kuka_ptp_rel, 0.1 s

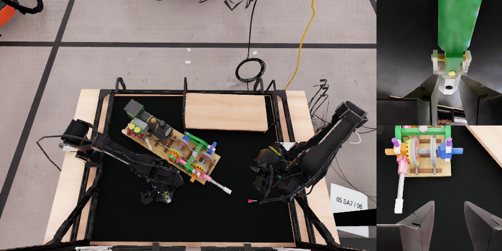R joints 44 70 63 -73 38 72, -78 -231 216, 35 53 -77, 85 -53 2, 28. L joints -18 108 56 -14 21 -142, -184 103 33, -46 -26 -85, 49 -87 0, 18. Camera -297 6 1043, 41 1 -91, 1 -100 -1

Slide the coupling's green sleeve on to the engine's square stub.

R: GRIP(27.5)
L: PTP_REL {A1 -0.03, A2 0.12, A3 -0.22, A4 0.33, A5 -0.01, A6 -0.02}
L: GRIP(1.8)
